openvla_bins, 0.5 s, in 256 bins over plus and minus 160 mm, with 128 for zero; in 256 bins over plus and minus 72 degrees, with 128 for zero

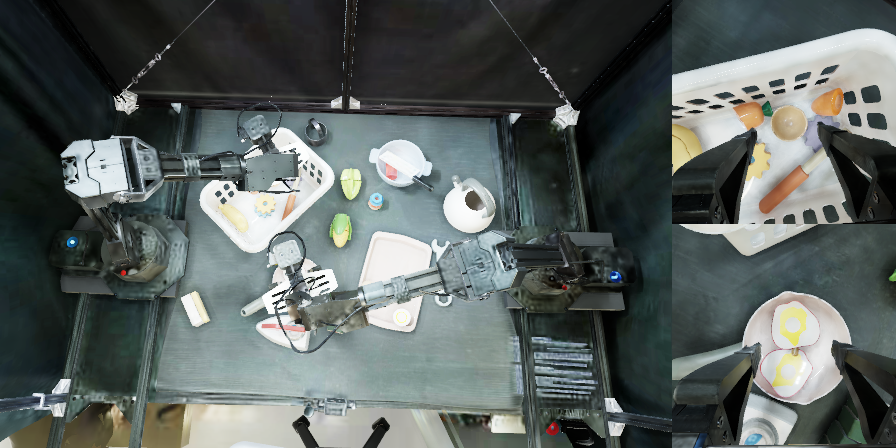R -91 124 997, -21 -19 96, 93 -34 13, 59. L -156 -125 1055, -30 -10 95, 82 -53 20, 54. Camera 1056, 1 -30 -95

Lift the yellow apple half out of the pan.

128 128 128 128 128 128 255 133 121 90 128 128 128 234
